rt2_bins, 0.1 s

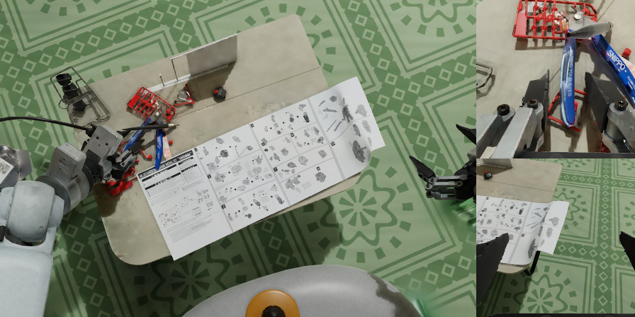R 302 -327 198, 78 23 -59, 28 -96 0, 92. L 507 156 16, 44 -56 -71, -79 -62 0, 31. Camera 174 47 1138, 20 -6 -98, -29 -96 0

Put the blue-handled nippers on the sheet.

0 128 128 128 128 128 128 0 128 127 128 128 128 128 255
